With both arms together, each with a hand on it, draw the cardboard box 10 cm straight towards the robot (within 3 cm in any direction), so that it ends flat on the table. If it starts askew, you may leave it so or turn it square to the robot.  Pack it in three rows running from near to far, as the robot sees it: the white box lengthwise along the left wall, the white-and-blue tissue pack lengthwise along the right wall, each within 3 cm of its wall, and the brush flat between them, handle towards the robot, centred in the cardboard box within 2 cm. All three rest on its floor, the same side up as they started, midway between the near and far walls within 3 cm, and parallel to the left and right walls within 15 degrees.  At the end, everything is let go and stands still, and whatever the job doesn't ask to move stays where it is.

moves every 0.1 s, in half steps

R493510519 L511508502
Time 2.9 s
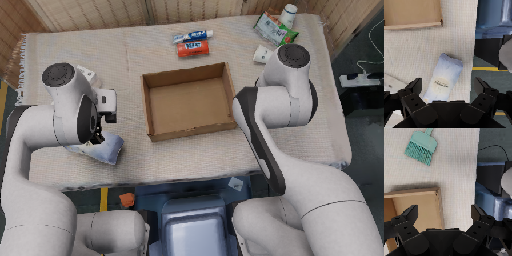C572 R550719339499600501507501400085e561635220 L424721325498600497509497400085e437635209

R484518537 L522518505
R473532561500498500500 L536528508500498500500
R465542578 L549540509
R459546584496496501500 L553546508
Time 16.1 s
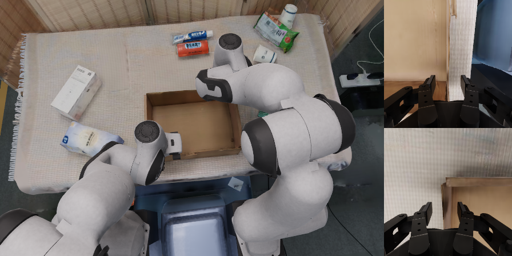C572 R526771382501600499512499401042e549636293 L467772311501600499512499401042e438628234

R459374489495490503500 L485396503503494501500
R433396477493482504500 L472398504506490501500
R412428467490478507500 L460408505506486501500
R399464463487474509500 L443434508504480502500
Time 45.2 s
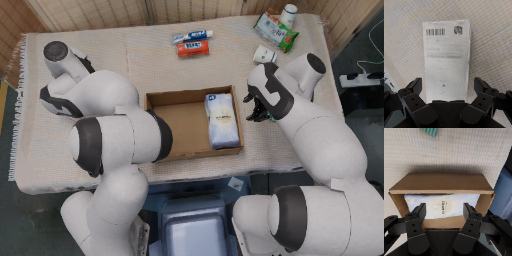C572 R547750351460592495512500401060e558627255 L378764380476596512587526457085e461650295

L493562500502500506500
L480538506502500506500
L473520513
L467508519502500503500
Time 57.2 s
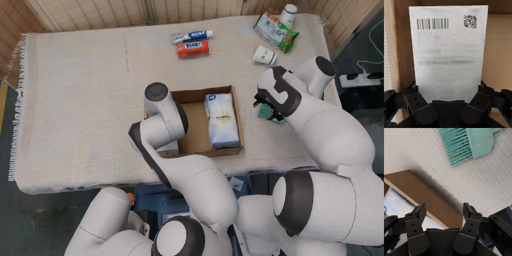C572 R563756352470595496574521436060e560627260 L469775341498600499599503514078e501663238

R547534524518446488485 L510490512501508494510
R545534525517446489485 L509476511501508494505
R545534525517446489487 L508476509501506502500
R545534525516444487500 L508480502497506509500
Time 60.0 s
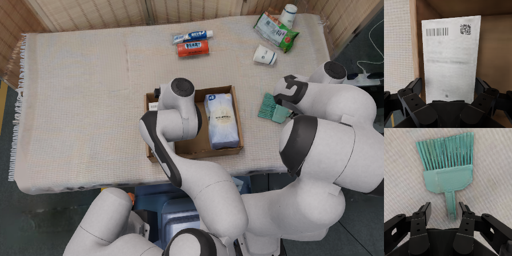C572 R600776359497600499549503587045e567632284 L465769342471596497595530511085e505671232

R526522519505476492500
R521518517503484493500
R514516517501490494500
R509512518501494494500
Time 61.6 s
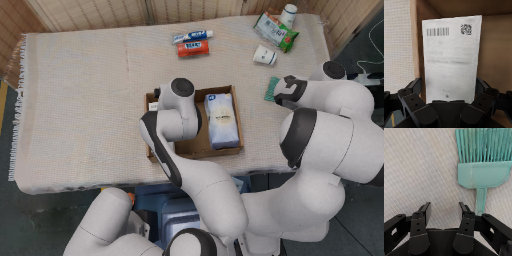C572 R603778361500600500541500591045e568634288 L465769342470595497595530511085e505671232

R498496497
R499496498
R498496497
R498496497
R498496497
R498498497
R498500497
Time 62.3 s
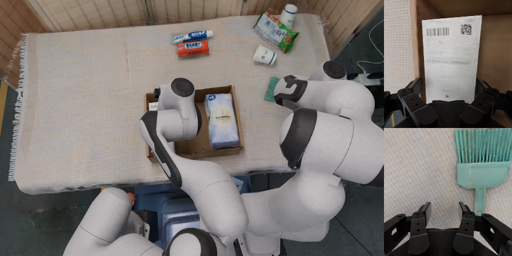C572 R603778361500600500541500591045e568634288 L465769342470595497595530511085e505671232

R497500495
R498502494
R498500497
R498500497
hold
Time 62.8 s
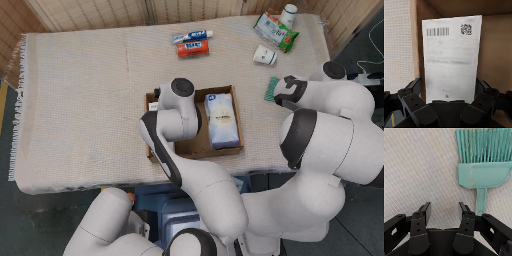C572 R603778361499600500541500591045e568634288 L465769342470595497595530511085e505671232

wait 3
R508502519
R516506535
R527510563
R537516586
R533520576
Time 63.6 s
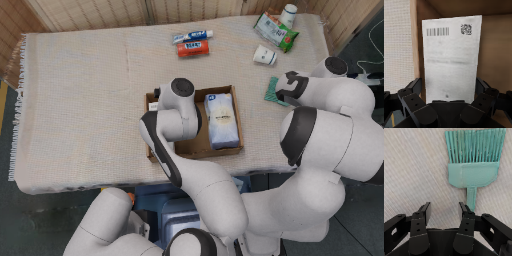C572 R605777367501600502541498591045e568635290 L465769342470595497595530511085e505671232

R533534579
R529542574
R527544573
R520538556
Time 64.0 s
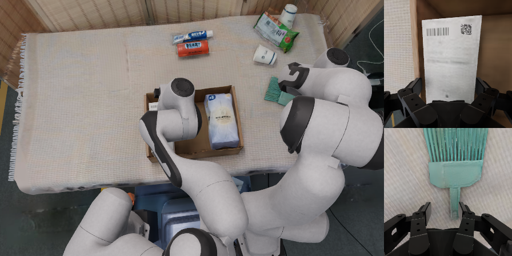C572 R609779375501600501541498591045e570639297 L465769342470595497595530511085e505671232

R513544542
R507546529
R503548522
R501546521
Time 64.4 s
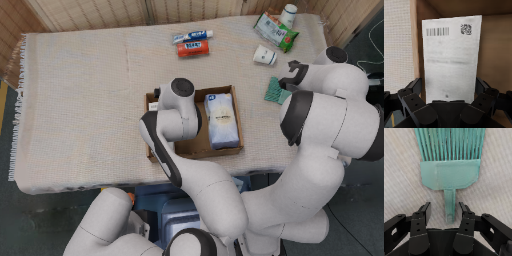C572 R610784377501600500541500591045e571642302 L465769342470595497595530511085e505671232

R503542522
R505538523
R506538524
R506538524
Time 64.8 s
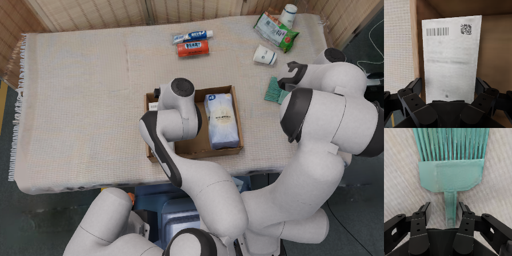C572 R610787377500600499541501591045e572643304 L465769342470595497595530511085e505671232

R506534524
R505528523
R505524523
R505520523
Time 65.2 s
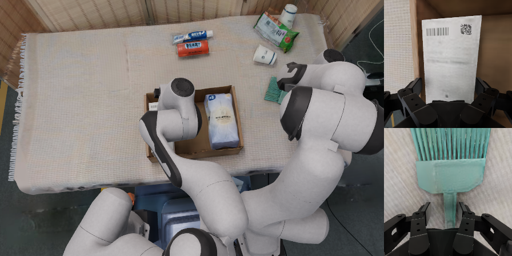C572 R610789377500600498541501591045e572645305 L465769342470595497595530511085e505671232

R504518521
R504516521
R504516517
R503512512
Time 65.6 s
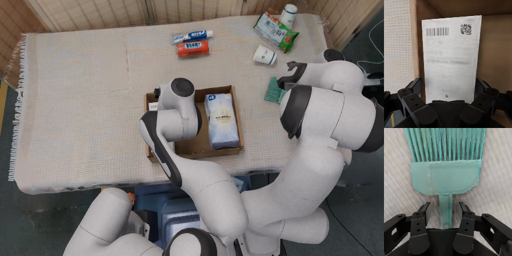C572 R611790379499600500541500591045e573646307 L465769342470595497595530511085e505671232

R503508508
R501502504
hold
R499496498
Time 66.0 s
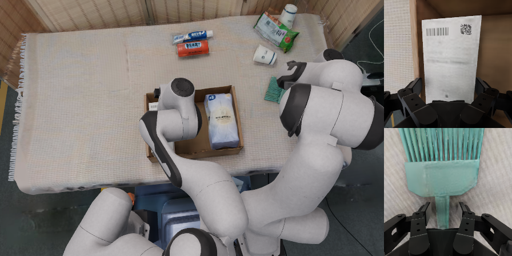C572 R611791380499600500541500591045e573647308 L465769342470595497595530511085e505671232

R498496497
R498496497
R498496497
R498496497
R498496497
R498496497
R498496497
R498496497
R498496497
R498496497
R498498494
R498498494
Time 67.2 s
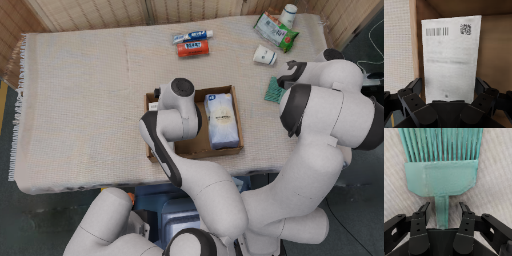C572 R611791380499600500541500591045e573647308 L465769342471596497595530511085e505671232

R498500494
hold
hold
hold
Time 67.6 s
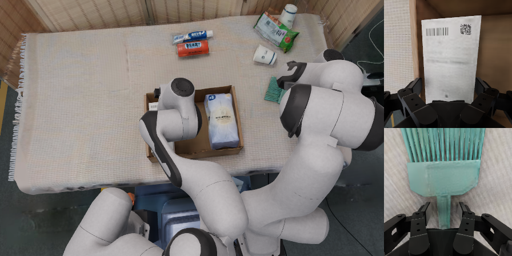C572 R611791380499600500541500591045e573646308 L465769342471596497595530511085e505671232

hold
hold
R501500502500500500460 L504478502
R501500502500500500460 L508456502
R501474502500500500460 L500418500499502498500
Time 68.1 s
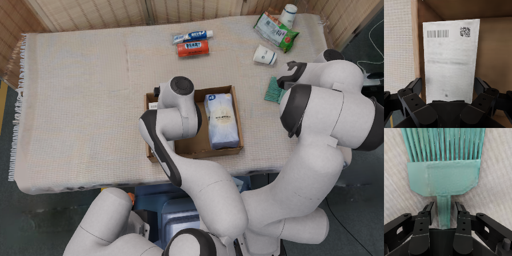C572 R611791380499600500541500591029e573646307 L466767343472596497595529512085e504670232

R501448502500500500467 L492388495499502498500
R500420500500500500476 L471398488498502494500
R499402496497500499479 L452422481499504491500
R501392490497500499479 L434448476498506489500
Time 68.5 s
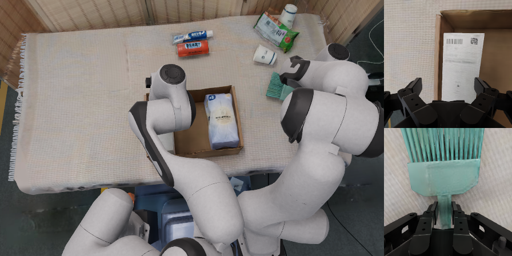C572 R611781382499600502540499591021e572642302 L461752345475597499596525515085e502667230

R501418487496502498479 L444476472495508492500
R500420486 L440486470495508492500
R499420484 L436488472496508491500
R498412487494502499490 L424486476498508489500
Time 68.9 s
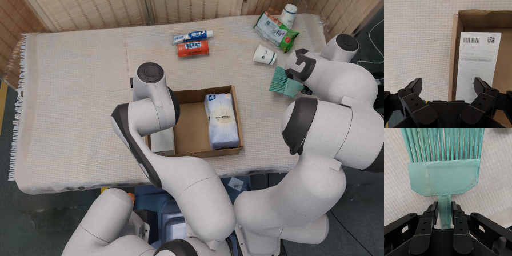C572 R611769381499600502540499592021e570637295 L452748342480598498597520515085e500663231

R500426488 L436488479497508492500
R486424485496506498490 L429488482499508491500
R472424480495510496490 L422488484498510489500
R463422476495512496490 L414486485500510488500
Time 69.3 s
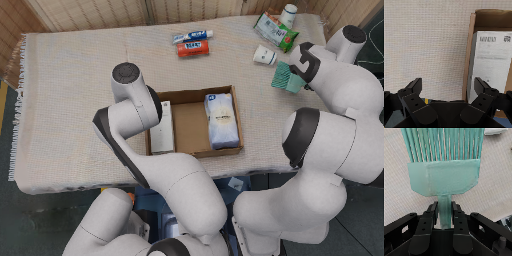C572 R609758380499600502542499591021e568633287 L441745340486599498598514515085e497659234

R439442468496518498490 L407486486501510487500
R420464462496522498490 L407486486501508487500
R406488454494524499490 L410486487500508486500
R423500459494520499490 L435492488499510491500e457452526
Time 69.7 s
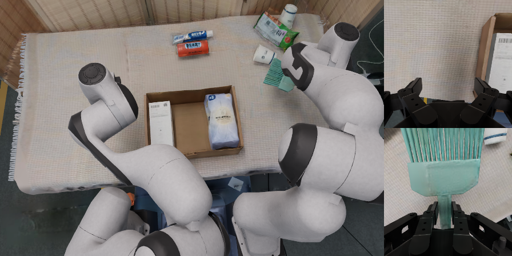C572 R599752377498600502550499587021e565630279 L427742339493600500599507515085e494654239

R423504459496520498490 L436492489499510491500
R424504461498522497490 L436492489499510491500
R417504461498526497490 L426488489500510488500
R433502470499520496490 L437492491501510490500
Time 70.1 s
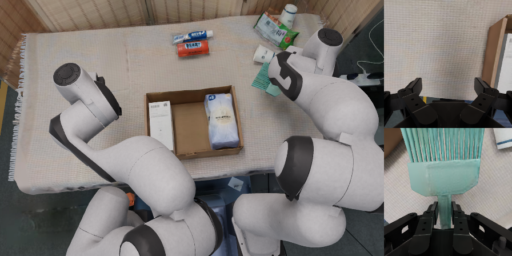C572 R587753371498600499558502581021e563629274 L417740337498600500599502515085e489649244

R429502472501520494490 L461496495500510493500
R426504472502522496490 L486502500499510498500
R417506468502526496490 L499502503498510501500
R433504474502520496490 L502500503498510504500
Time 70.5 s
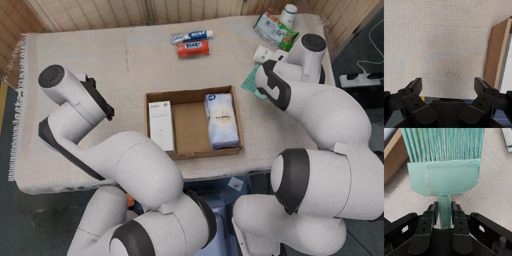C572 R576754367498600499566502575021e560628269 L414740337502600501599498515085e486646246

R429504472502520496490 L502498503498510504500
R426502472502522496490 L501500502498510504500
R417504468502526496490 L504500502499508503500
R431502476502520496490 L504502502
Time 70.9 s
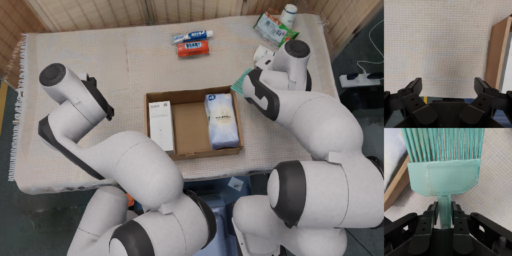C572 R565755362499600498573502569021e559627265 L413740337500600500599500512085e486646246

R429504475503522498490 L504502502
R425504473503522498490
R414506470503526498490
R427504476504522499490
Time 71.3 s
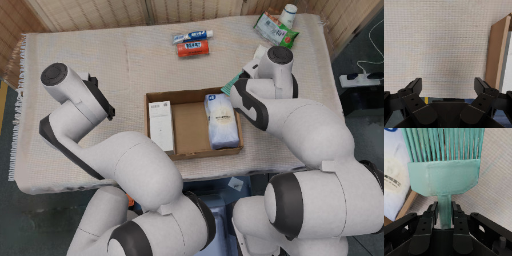C572 R555756358500600499579501561021e557627261 L414740337500600500599500511085e485645246

R421504475504522499490
R419504474503524501490
R409504471503526501490
R425502477504522502490
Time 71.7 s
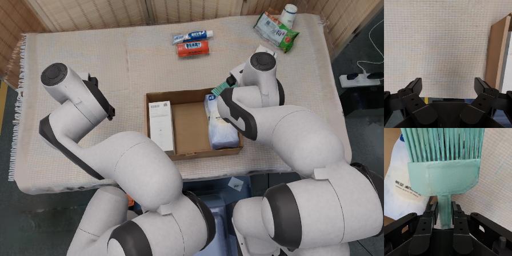C572 R544757354501600499584500554021e555627259 L414740337500600500599500511085e485645246

R421504475504522502490
R419504474504524502490
R408504469504528502490
R423504477503522501490
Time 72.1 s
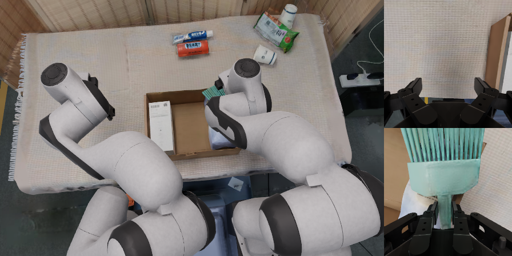C572 R533757350501600499589500545021e554627257 L414740337500600500599500511085e485645246

R419504474503522501490
R418504473502524503490
R407506470502528503490
R423504477502522503490
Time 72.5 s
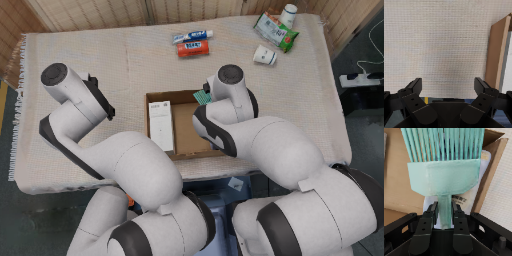C572 R522758346501600499593499536021e552627256 L414740337500600500599500511085e485645246

R420504476503522501490
R416506474501524502490
R410508473502526503490
R418506477502522503490
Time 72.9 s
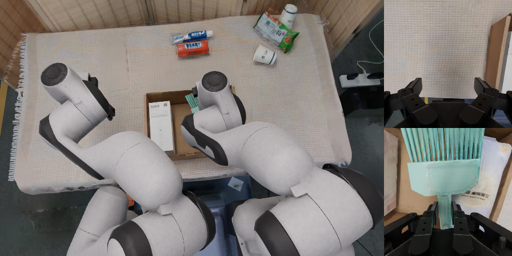C572 R512759341502600500596498526021e551627255 L414740337500600500599500511085e485645246

R425508480502520503490
R432508484499518503490
R437508488499516503490
R441508491498514504490
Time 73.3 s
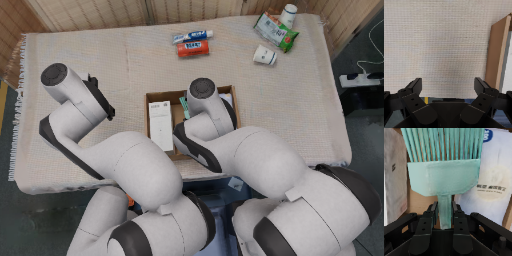C572 R505759338502600501598498520021e550627254 L414740337500600500599500511085e485645246

R445508496498514504490
R448506498498512504490
R452506500499510506490
R454506499499510506490
